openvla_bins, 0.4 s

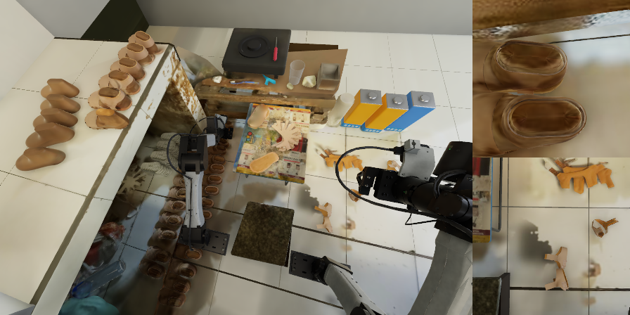R 377 59 452, 20 -9 98, 97 17 -18, 98. L -72 -174 1070, 28 -35 89, 95 23 -21, 97. Camera 1036, -11 -37 -92

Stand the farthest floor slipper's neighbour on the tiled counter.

128 128 128 128 128 128 255 133 129 160 130 114 139 255
